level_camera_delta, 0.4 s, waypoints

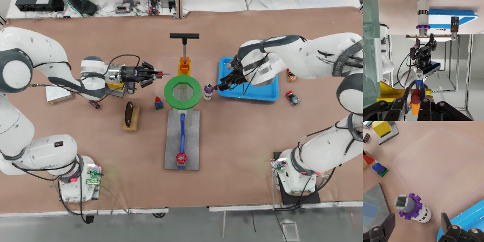R 174 995 592, -64 76 11, 52 31 80, 70. L -117 882 582, 100 0 -2, 2 0 100, 14. Camera 1120, -2 93 37, 100 2 0

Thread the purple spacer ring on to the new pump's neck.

R502502506518464521501 L500499500500501500486
